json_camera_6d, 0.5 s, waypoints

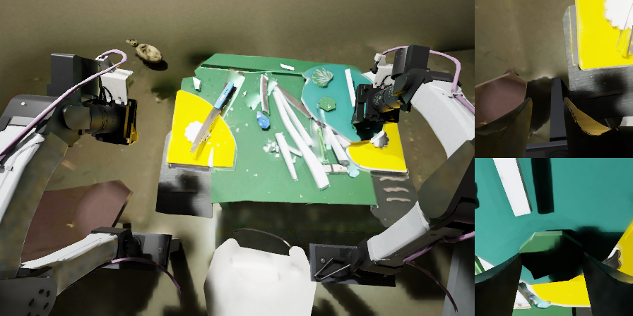R 385 -116 740, 2 -1 100, 100 7 -2, 64. L -271 -58 606, 8 -12 99, 98 18 -6, 33. Camera 727, 1 -30 -95
{"right": {"position": [0.385, -0.116, 0.740], "rotation": [0.067, -0.998, -0.015, 0.998, 0.067, -0.017], "gripper": 0.064}, "left": {"position": [-0.271, -0.058, 0.606], "rotation": [0.175, -0.975, -0.136, 0.981, 0.184, -0.058], "gripper": 0.033}}

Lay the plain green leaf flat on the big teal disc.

{"right": {"position": [0.384, -0.110, 0.749], "rotation": [0.067, -0.998, 0.010, 0.998, 0.067, -0.014], "gripper": 0.022}, "left": {"position": [-0.270, -0.059, 0.606], "rotation": [0.175, -0.975, -0.136, 0.982, 0.183, -0.055], "gripper": 0.033}}
